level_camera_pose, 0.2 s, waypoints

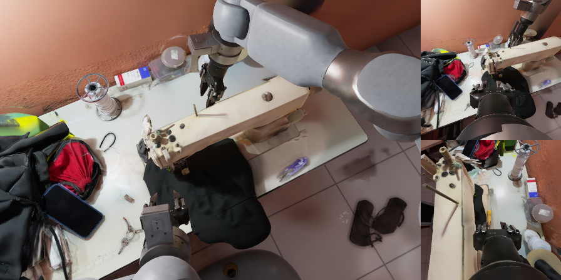R -16 767 383, -24 95 -17, -33 8 94, 45. L -101 667 99, -14 81 57, 98 5 17, 38. Camera 878, 0 95 32, 100 0 0
R496692346476595483467508594045 L475667275486581557598505517038

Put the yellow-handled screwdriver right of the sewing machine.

R495695346476596483467508594044
